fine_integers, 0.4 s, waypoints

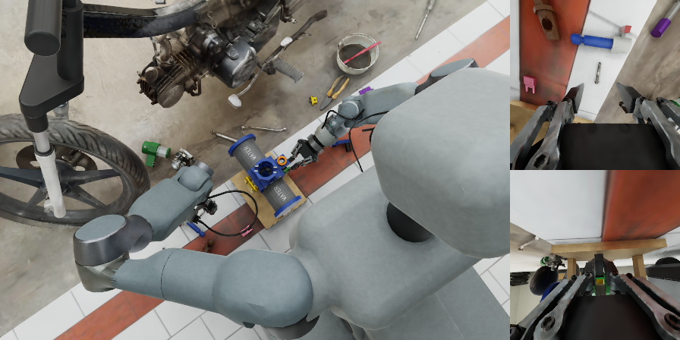R 286 -41 41, -5 85 -52, -100 -5 2, 16. L 325 257 45, -2 4 -100, 90 44 0, 59. Camera 48 229 1376, 21 -13 -97, -53 -84 0
28641,-4143,4101,-16387,15834,9472,1595,32508,25741,4469,-16477,-26310,-394,5914

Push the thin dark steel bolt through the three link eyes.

28497,-3400,4246,-16379,15775,9539,0,32509,25853,4492,-16466,-26319,-405,6032
